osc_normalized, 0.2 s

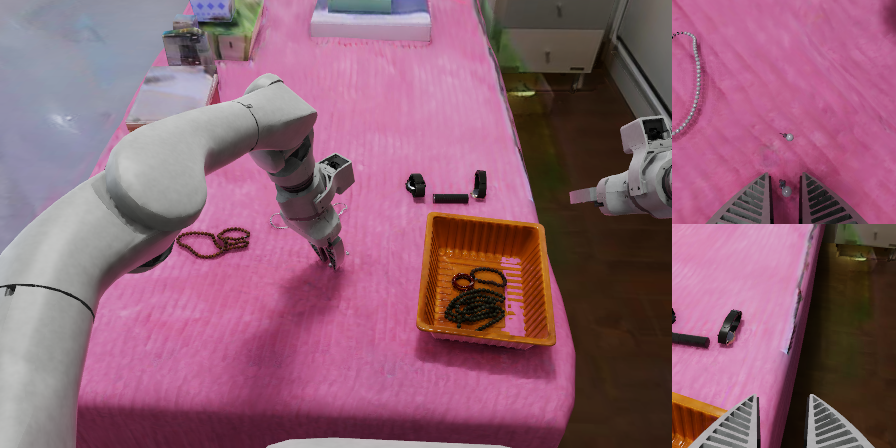R 712 -358 153, 70 12 -71, 18 -98 1, 36. L 676 78 21, 21 -18 -96, -65 -76 0, 21. Camera -57 21 805, 72 5 -69, 5 -100 -2

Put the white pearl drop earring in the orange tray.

[0.000, 0.000, 0.000, 0.000, 0.000, 0.000, 0.37, 0.003, 0.005, -0.010, 0.000, 0.000, 0.000, 0.65]
